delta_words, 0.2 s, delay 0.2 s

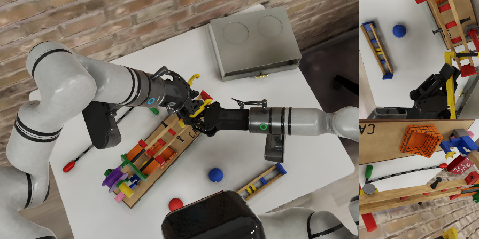R 21 748 217, -94 33 13, -27 -45 -85, 11. L 31 653 228, 55 82 18, -39 5 92, 15. Camera 990, 0 96 27, 100 0 0

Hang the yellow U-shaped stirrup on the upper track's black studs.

R right 0 tipaway 0 close 11 L right 1 near 2 tipaway 0 close 1
